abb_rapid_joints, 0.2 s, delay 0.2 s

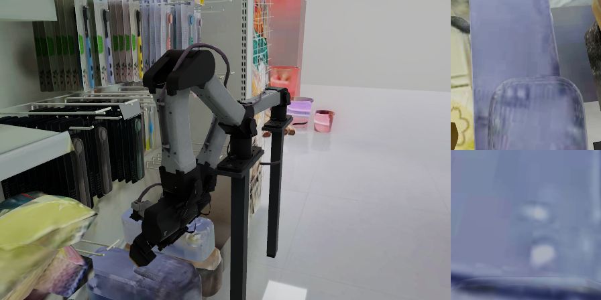R joints 74 185 130 -25 41 71, 241 227 228, 66 -6 -75, -3 -100 5, 79. L joints 80 141 47 6 39 84, 150 480 333, 62 -9 -78, -11 -99 3, 93. Camera -298 1091 848, 35 -88 -33, -93 -37 0
T_ROB_R: MoveAbsJ [74.3,185.4,130.4,-25.4,41.0,71.1], vmax, fine, tool0;
T_ROB_R: g_MoveTo 79.4;
T_ROB_L: MoveAbsJ [79.7,141.2,47.0,5.5,38.9,84.4], vmax, fine, tool0;
T_ROB_L: g_MoveTo 93.2;

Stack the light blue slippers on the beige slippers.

T_ROB_R: MoveAbsJ [74.5,186.0,130.2,-23.9,41.2,71.2], vmax, fine, tool0;
T_ROB_R: g_MoveTo 38.6;
T_ROB_L: MoveAbsJ [79.7,141.2,47.0,5.5,39.0,84.4], vmax, fine, tool0;
T_ROB_L: g_MoveTo 94.0;
